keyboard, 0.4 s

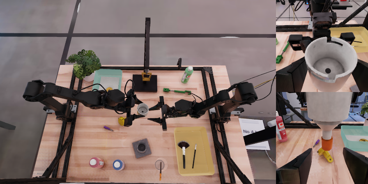R 52 870 275, -98 18 -3, -3 -1 100, 45. L 15 798 274, 90 44 -5, -6 1 -100, 58. Camera 1025, -1 90 43, 100 1 0

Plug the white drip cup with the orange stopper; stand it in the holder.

R> d7 r1 L> x13
